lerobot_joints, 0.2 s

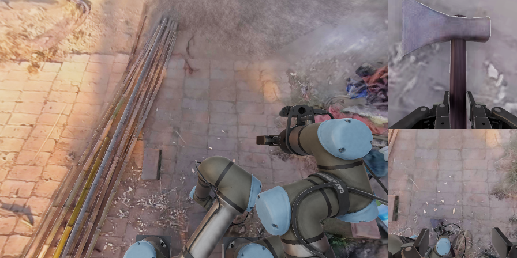R joints -73 -54 -112 -79 84 16, 367 -259 782, 46 1 -89, -2 -100 -2, 87. L joints -127 -163 -115 13 99 -58, 325 -158 24, 20 7 -98, 36 -93 1, 26. Camera 66 9 1353, 52 2 -86, 2 -100 -1
{"right_j1.pos": -73.4, "right_j2.pos": -53.9, "right_j3.pos": -111.8, "right_j4.pos": -79.0, "right_j5.pos": 84.2, "right_j6.pos": 16.2, "right_grip.pos": 100, "left_j1.pos": -127.1, "left_j2.pos": -162.5, "left_j3.pos": -115.5, "left_j4.pos": 13.4, "left_j5.pos": 99.3, "left_j6.pos": -58.0, "left_grip.pos": 30}

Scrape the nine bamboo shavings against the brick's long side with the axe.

{"right_j1.pos": -73.4, "right_j2.pos": -53.9, "right_j3.pos": -111.8, "right_j4.pos": -79.0, "right_j5.pos": 84.2, "right_j6.pos": 16.2, "right_grip.pos": 100, "left_j1.pos": -127.1, "left_j2.pos": -161.2, "left_j3.pos": -116.2, "left_j4.pos": 12.8, "left_j5.pos": 99.2, "left_j6.pos": -57.9, "left_grip.pos": 0}
